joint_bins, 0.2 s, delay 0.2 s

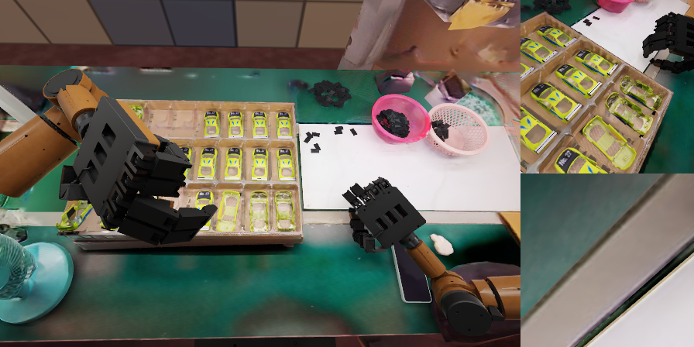R joints 103 -60 15 93 84 65 100, 407 -281 17, 36 0 -93, -93 -3 -36, 39, tips -97 -78 145, -97 -115 149, -73 -133 148, -37 -90 43, -19 -109 34. L joints -143 -57 -48 65 -159 -99 -58, 305 167 357, 1 -49 -87, -26 -84 47, 67, tips -95 70 152, -115 139 154, -91 159 152, -37 90 43, -19 109 34. Camera 180 44 776, 41 -4 -91, -3 -100 3

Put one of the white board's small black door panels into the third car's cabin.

129 129 128 127 128 128 129 64 128 128 128 128 128 128 128 128 128 128 128 128 128 128 128 128 128 128 128 128 128 128 112 128 128 128 128 128 128 128 128 128 128 128 128 128 128 128
